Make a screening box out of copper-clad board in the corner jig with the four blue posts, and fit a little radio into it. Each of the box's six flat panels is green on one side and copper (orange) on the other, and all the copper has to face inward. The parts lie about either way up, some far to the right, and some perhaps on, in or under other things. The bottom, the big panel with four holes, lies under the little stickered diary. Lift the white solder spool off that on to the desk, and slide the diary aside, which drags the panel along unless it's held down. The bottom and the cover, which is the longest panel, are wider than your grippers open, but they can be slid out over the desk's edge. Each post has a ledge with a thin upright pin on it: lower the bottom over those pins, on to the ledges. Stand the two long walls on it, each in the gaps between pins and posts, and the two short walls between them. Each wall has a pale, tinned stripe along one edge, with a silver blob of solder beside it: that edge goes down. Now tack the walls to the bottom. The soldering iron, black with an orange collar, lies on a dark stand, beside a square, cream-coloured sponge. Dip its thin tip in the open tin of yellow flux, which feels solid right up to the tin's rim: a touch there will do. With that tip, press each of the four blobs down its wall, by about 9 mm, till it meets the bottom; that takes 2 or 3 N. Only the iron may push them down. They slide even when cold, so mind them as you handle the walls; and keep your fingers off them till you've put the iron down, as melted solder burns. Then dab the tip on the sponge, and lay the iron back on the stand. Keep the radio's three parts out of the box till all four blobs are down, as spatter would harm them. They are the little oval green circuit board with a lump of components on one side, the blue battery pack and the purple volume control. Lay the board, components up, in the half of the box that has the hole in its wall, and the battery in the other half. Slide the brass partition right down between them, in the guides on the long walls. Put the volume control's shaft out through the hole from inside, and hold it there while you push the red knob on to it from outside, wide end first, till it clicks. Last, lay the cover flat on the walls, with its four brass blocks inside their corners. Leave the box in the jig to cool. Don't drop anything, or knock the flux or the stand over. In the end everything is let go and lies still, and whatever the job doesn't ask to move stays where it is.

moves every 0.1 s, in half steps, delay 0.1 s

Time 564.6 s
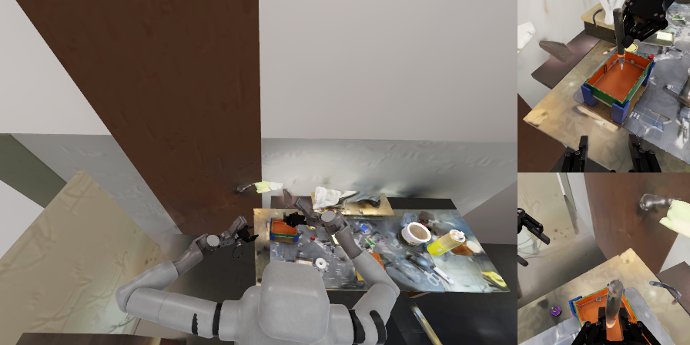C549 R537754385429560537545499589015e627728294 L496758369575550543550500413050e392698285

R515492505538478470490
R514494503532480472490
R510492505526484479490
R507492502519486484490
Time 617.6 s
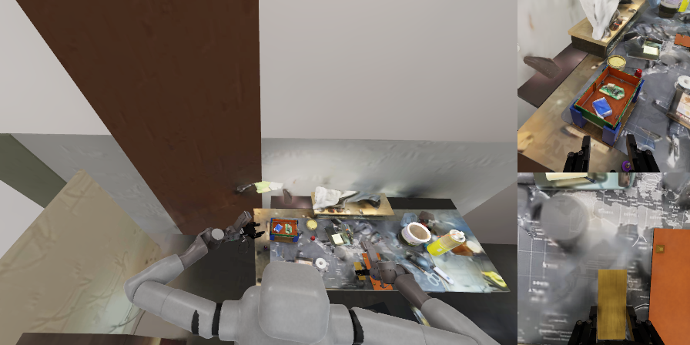C549 R632787326497596527600502505035e647677244 L509752372584544533540492409039e397703295

R431464566532482515490 L580462529496516484484
R417460578540478519490 L568468525497512486490
R402460583542476520490e506502521 L554472518497512488494
R393462589544476519490e510512537 L543478517497510493500
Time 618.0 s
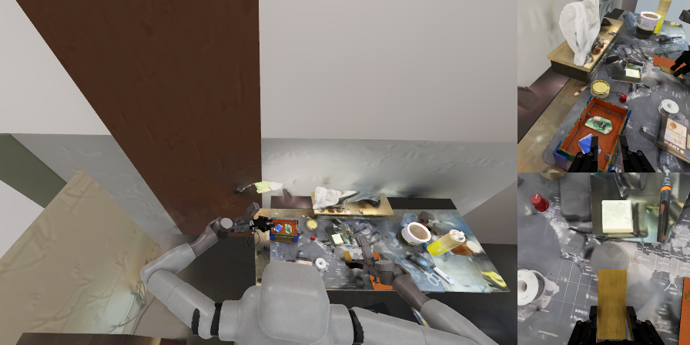C549 R616780341480584550597511521035e647678245 L523746376591536522529486405023e403708305

R388470587544480515490 L528486512498506494500
R386474587546484512490 L518488508e514516509
R383470584547490512490 L508496505e507514502
R381466581549496511490 L504498500
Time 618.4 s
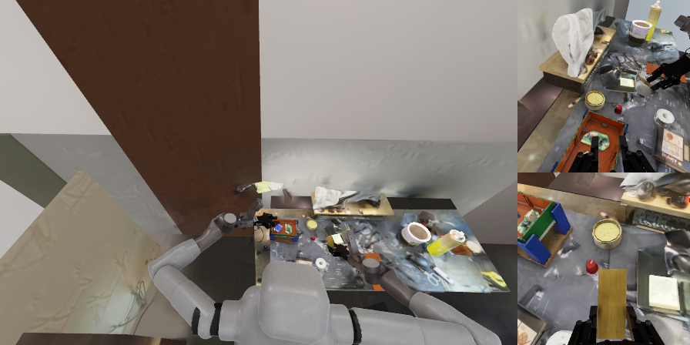C549 R594773359467561572593509535035e649686256 L527744378592534520526485405023e407710309

R376460568549500509490
R368456558546502508490
R368448547542504509490
R372442539540506510490e461614565
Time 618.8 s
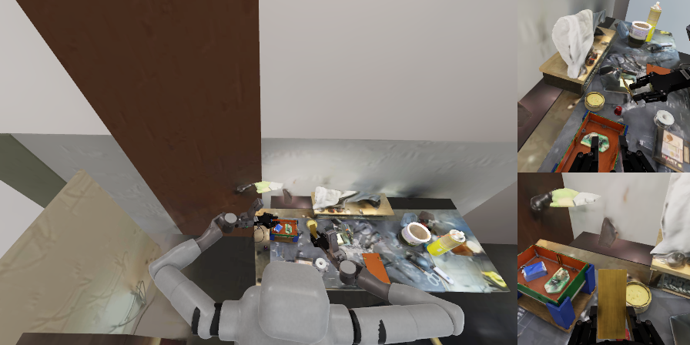C549 R570764372467532589594501534035e646704271 L527744378592534520526484405023e407711309

R380456534540506510490e442626555
R386476532537508511490
R400486524530508512490
R410476518528508512490
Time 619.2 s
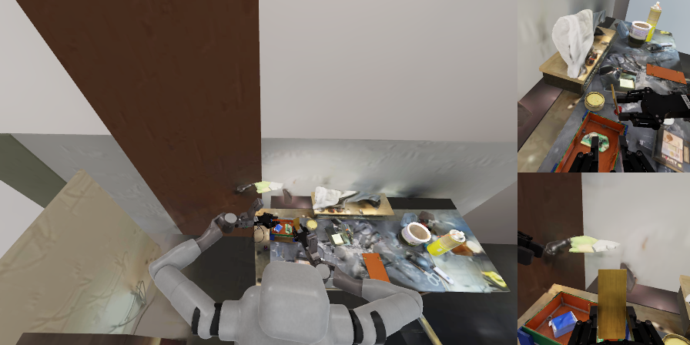C549 R547757378471505596596498529035e635725282 L527744378592534520526484405023e407711309

R437472510523506508490
R451468502516504509490e457546504
R475472503511504506490e474530495
R488482503506502504490
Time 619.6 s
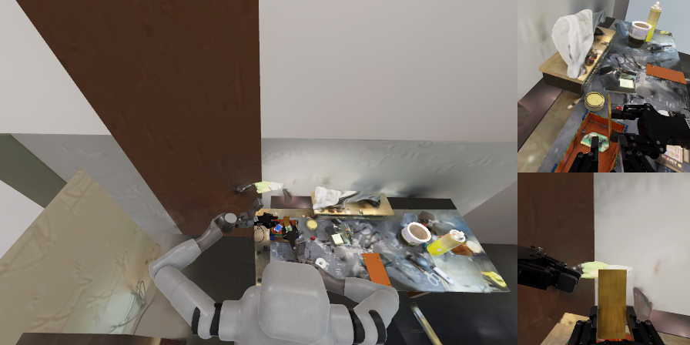C549 R537751379474492596596501526035e626735286 L527744378592534520526484405023e407711309

R500490504
R501492504
R504494505
R504494505
R504494505
R504494505
R504494505
R503496503
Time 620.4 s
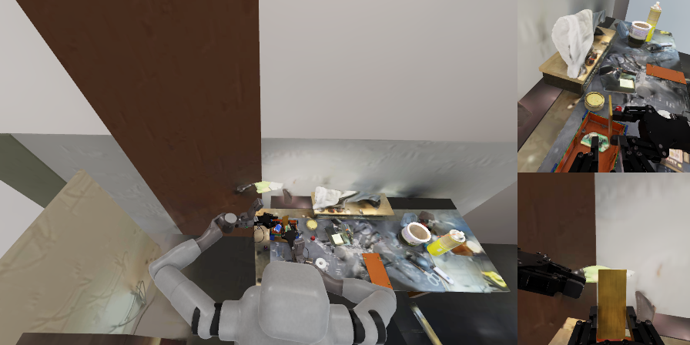C549 R536750379474491596597501526035e624737286 L527744378592534520526484405023e407711309

R503498503
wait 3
L511504502
L523508504
L531512503
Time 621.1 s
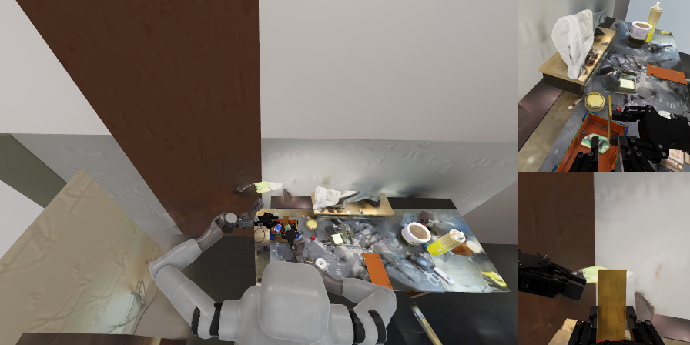C549 R537750379474490596597500526035e624737286 L530744378592534520526485405023e408712310

L533516502
L529514502
L523512504
L517510504
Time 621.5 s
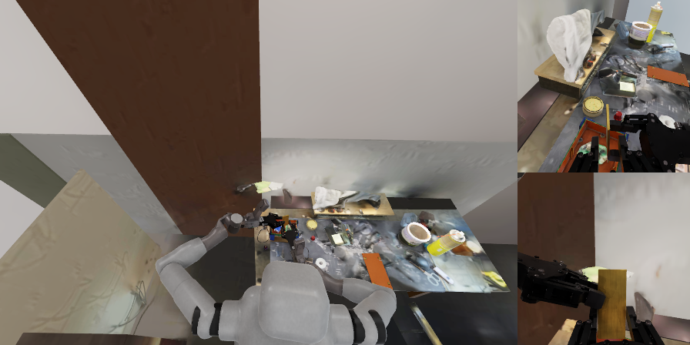C549 R537750379474490596597500526035e624737286 L535746379592534520526485405023e412714313

L514508503
L507506502500500500477
L501504502500500500477
L499504503500500500488
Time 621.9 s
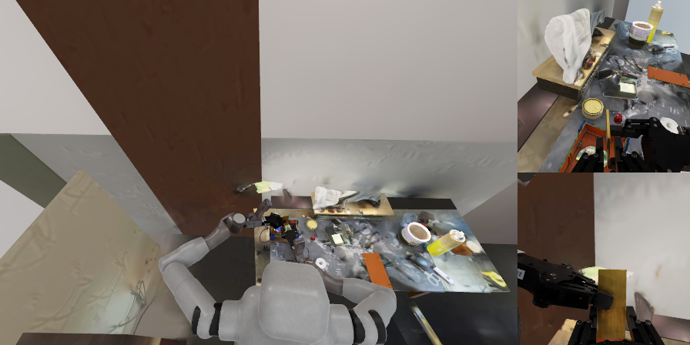C549 R537750379474490596597500526035e624737286 L537747379592533520526485405003e413715314

hold
hold
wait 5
R499500498500500500515
R499500498500500500515
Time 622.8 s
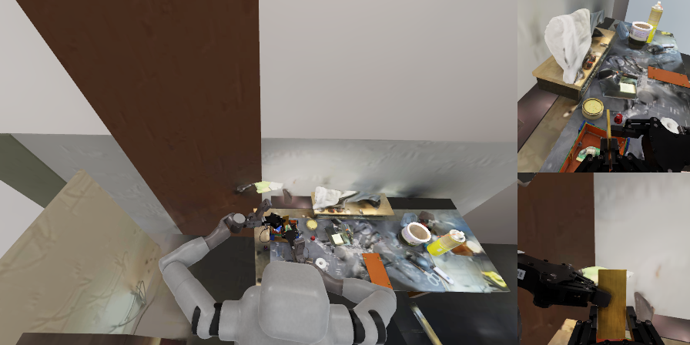C549 R537750379474490596597500526035e624737286 L537747379592533519526485405003e413715314

R500500500500500500514
R497500499 L502496499
L502496499
L502496499
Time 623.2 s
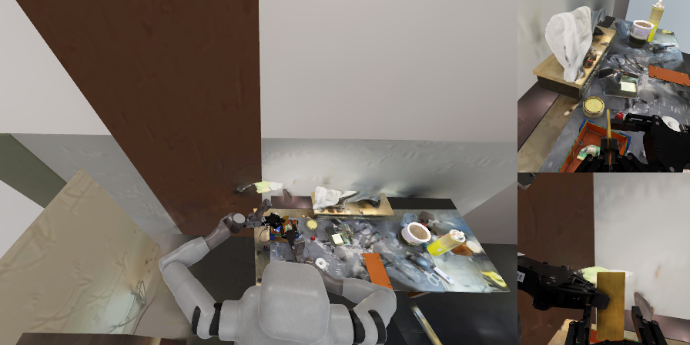C549 R537750379474490596597500526049e625736285 L537748380592534520526485405003e414714315

hold
R503502486 L502498499506506504499
R506504472 L502500499510512509498
R512508454 L501506502520520518498
R515512445497498499500 L501508504527528524498
R526516462491490493500 L503508503533536530499
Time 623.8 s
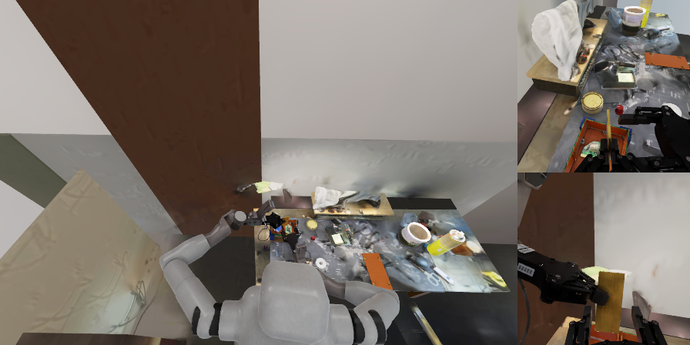C549 R539750372474490596597500526049e629733282 L537749379590543511513499401003e416711318

R536518482486482491500e556446463 L502510506537542535498
R562516495476472483500e581404453 L502510506541544538498
R580520497470466479500 L501510508541544538498
R601512499468464474500 L502510506541546538498
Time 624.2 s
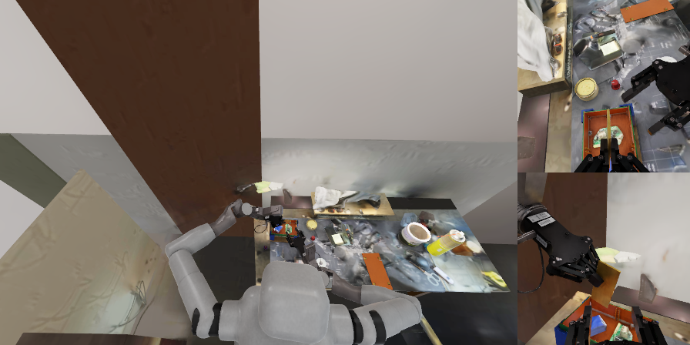C549 R548755369455509589589498546049e640718274 L537753378577564499478526406003e423703326

R602510497465462471500 L501512508541546540498
R594500498468468474500 L502512506539546540498
R585496499473476476500 L502510506539546540498e555458530
R566498498478482483500 L503510507539546540498e555458526
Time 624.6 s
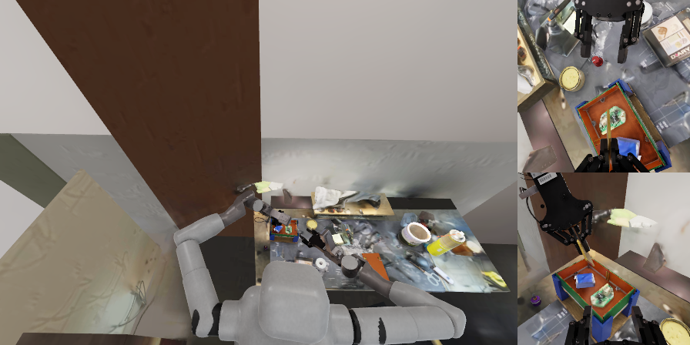C549 R564758366438539568573498568049e649697265 L537756379555584498439538430003e433693333

R556498500482488486500 L504510505537546539498
R537498501487492490500 L502510506538546541498
R527496502493496494500 L500510506539546540498
R513500501 L502510506537546539498
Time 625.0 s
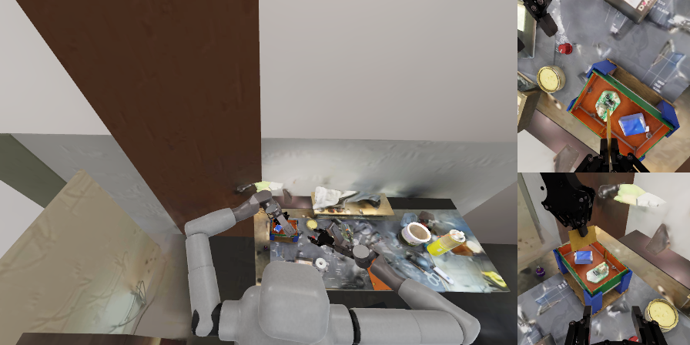C549 R571758365436549559568500573049e650692262 L537758381530595509412531465003e445684337

R508500503 L501512504534544538498e560444506
L501510504531538535498e556444502
L496506506528534534498
L497508503523528525498
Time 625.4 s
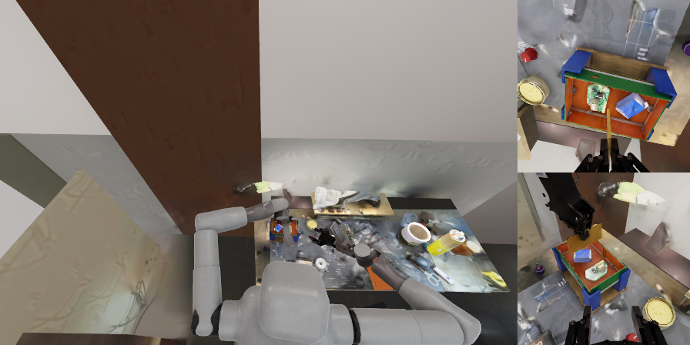C549 R572758366437550559568499573049e650691262 L537760382510596525401511497003e455676338

L499510503519524521498
L498520501512516515498e529484497
L500528500505508509498e525492499
L497526503502502506498
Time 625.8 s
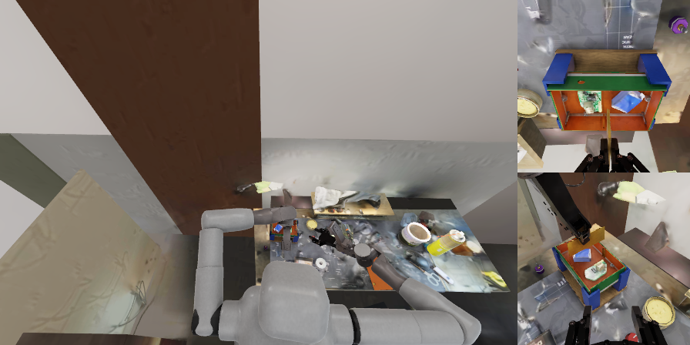C549 R572758366437550559568500573049e650691262 L538764381504594533400501510003e460673338

L497520503
L497512503
L497506503
hold
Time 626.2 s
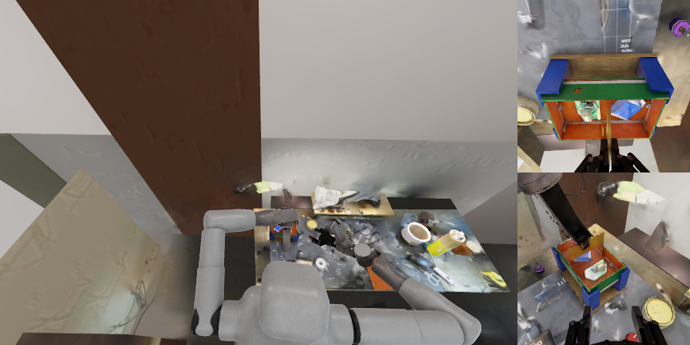C549 R572758366437550559568500573049e650691262 L538766382503594533400500509003e462674338

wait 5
L502502499504500499498
L501504497506502500498
L502506493506502500498
L501504497508500499498
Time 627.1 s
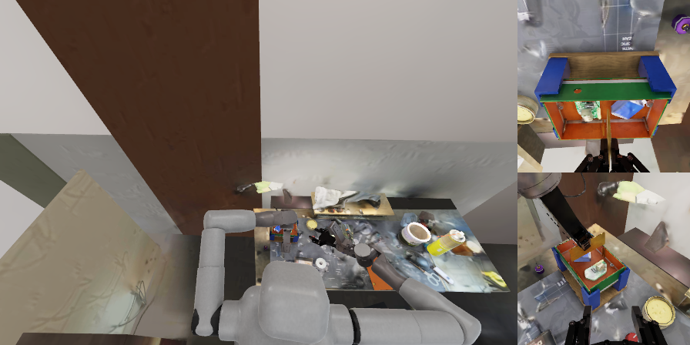C549 R572758366437550559568500573049e650691262 L538767382504593537401500510003e462674338

L501504497508500499498
L500504496506502500498
L500504496
L499506498
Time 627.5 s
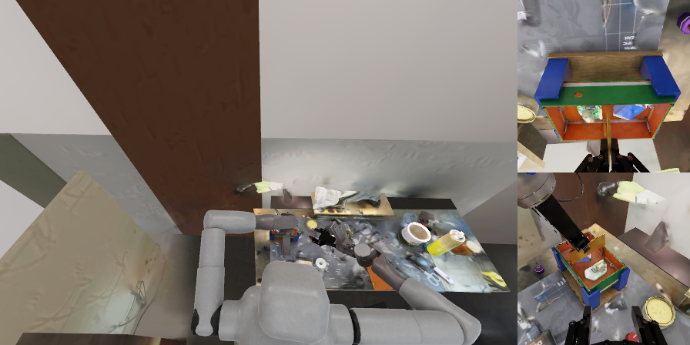C549 R572758366437550559568500573049e650691262 L538768382505591541401500511003e462674338

L500506500
L499508498
L499504498
L499502496
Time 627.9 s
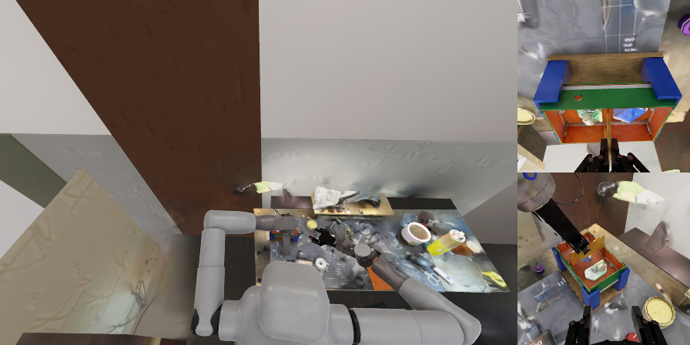C549 R572758366437550559568500573049e650691262 L538769382505591541401500511003e462674338

L500502494
L500502494
L499502498496500500498
hold
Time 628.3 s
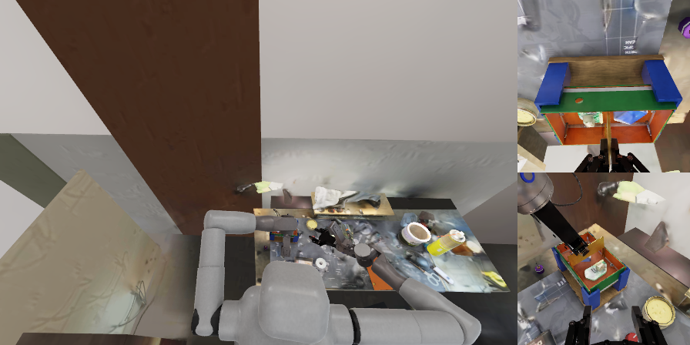C549 R572758366437550559568500573049e650691262 L538770381505592540401500511003e462675338

L499500503496498500498
L500500500494498500498
L501500502
L501500504496500500498
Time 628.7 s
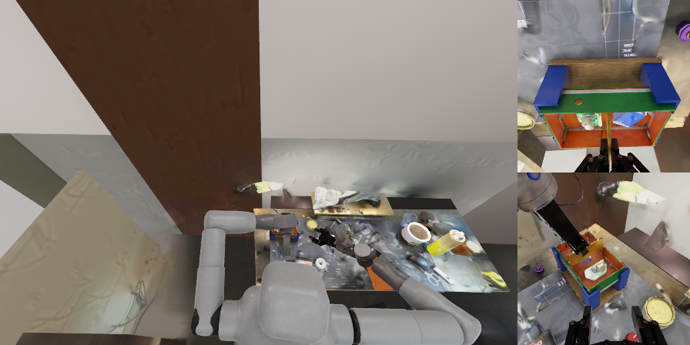C549 R572758366437550559568500573049e650691262 L538770381504593537401500510003e462675339

L501502502
L501502502
L502504499
L500506500
